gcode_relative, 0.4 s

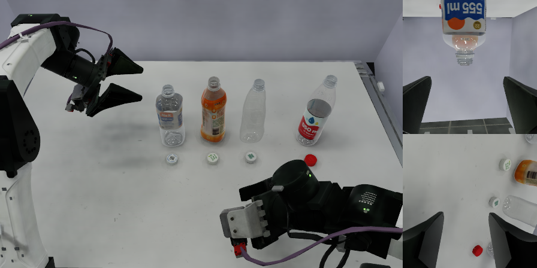R 177 -110 118, 39 56 -73, 77 23 59, 56. L 436 161 208, 5 -76 -64, 100 7 0, 91. Camera -115 4 709, 63 0 -78, 0 -100 0

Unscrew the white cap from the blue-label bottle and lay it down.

M2
